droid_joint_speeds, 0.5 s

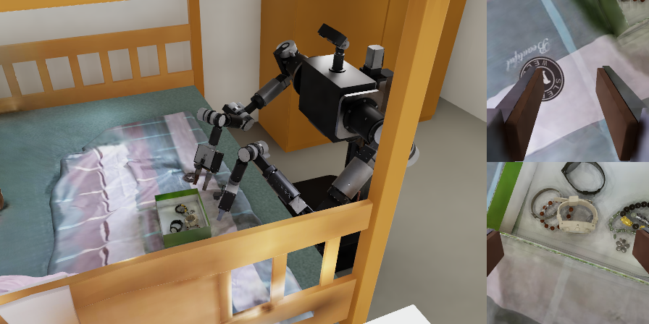R joints 155 -106 -118 -58 21 87 24, 628 21 179, 45 33 -83, 28 -94 -22, 73. L joints -137 -81 143 -99 -32 105 -29, 611 262 200, 32 -9 -94, -49 -87 -8, 30. Camera 959 1473 1308, -28 -78 -56, -94 34 0

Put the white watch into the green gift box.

done
